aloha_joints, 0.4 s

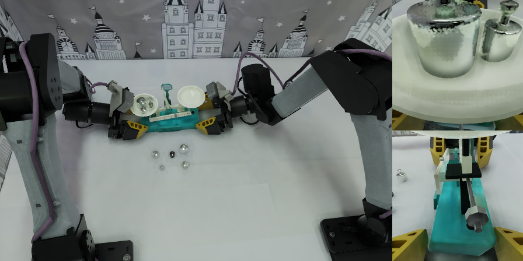R joints 28 134 61 42 -59 -29, 344 34 18, -2 96 -27, 100 3 1, 57. L joints 5 133 73 -49 71 108, 345 184 21, -2 -95 -30, -100 1 3, 57. Camera -79 124 653, 51 -11 -85, -11 -99 6
[0.088, 2.325, 1.271, -0.854, 1.248, 1.889, 0.60, 0.487, 2.344, 1.061, 0.727, -1.038, -0.499, 0.61]

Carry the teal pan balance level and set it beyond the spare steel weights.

[0.089, 2.310, 1.277, -0.877, 1.229, 1.881, 0.87, 0.485, 2.327, 1.056, 0.711, -1.035, -0.495, 0.87]
